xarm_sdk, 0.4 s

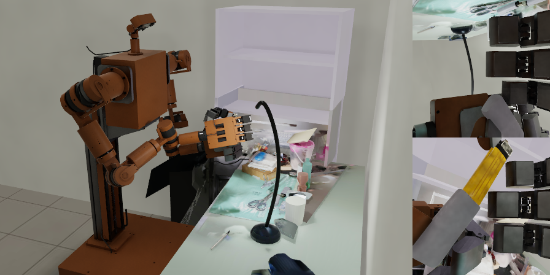R 443 70 306, -22 97 -13, -79 -10 60, 18, tips -138 -56 127, -131 -90 117, -92 -104 117, -72 -130 103. L 403 42 203, 18 -97 16, 83 6 -56, 17, tips -136 63 124, -132 104 123, -87 109 116, -63 132 104. Camera 945 -1678 878, -32 88 -34, 94 34 0
right.set_servo_cartesian([443.2, 70.5, 306.0, 101.7, 51.9, -158.0])
right.set_gripper_position(131)
right.move_thumb(-137.6, -55.7, 127.3)
right.move_index(-131.3, -90.3, 117.0)
right.move_middle(-91.7, -103.9, 116.8)
right.move_ring(-72.5, -130.4, 102.8)
left.set_servo_cartesian([403.3, 42.2, 202.9, -73.5, 54.5, -155.8])
left.set_gripper_position(121)
left.move_thumb(-136.3, 63.5, 124.5)
left.move_index(-131.6, 103.6, 122.9)
left.move_middle(-87.2, 108.9, 116.2)
left.move_ring(-63.4, 131.8, 104.4)

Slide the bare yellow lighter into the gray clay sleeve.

right.set_servo_cartesian([445.5, 72.9, 313.1, 104.8, 51.7, -153.7])
right.set_gripper_position(121)
right.move_thumb(-137.7, -55.7, 127.2)
right.move_index(-130.7, -90.0, 117.7)
right.move_middle(-91.3, -103.6, 116.7)
left.set_servo_cartesian([405.1, 43.5, 207.9, -72.7, 55.1, -155.0])
left.set_gripper_position(111)
left.move_thumb(-136.5, 63.3, 124.5)
left.move_index(-131.3, 103.5, 123.7)
left.move_middle(-86.4, 108.0, 115.9)
left.move_ring(-63.0, 131.3, 104.2)
